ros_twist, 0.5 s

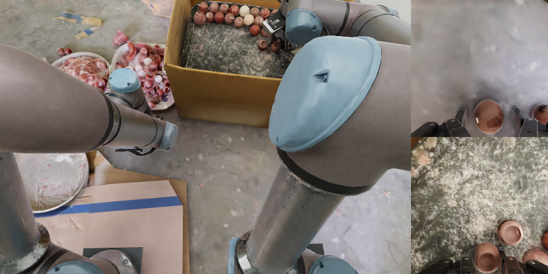R 686 -253 246, 16 -1 -99, 83 54 13, 30. L 493 208 26, -1 0 -100, 17 98 -1, 63. Camera 85 -2 900, 39 -1 -92, -2 -100 1

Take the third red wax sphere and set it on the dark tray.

right_twist: {linear: {x: 0.000, y: -0.001, z: 0.002}, angular: {x: 0.00, y: 0.00, z: 0.00}}
right_gripper: {position: 0.041}
left_twist: {linear: {x: 0.001, y: 0.000, z: 0.002}, angular: {x: 0.00, y: 0.00, z: 0.00}}
left_gripper: {position: 0.013}
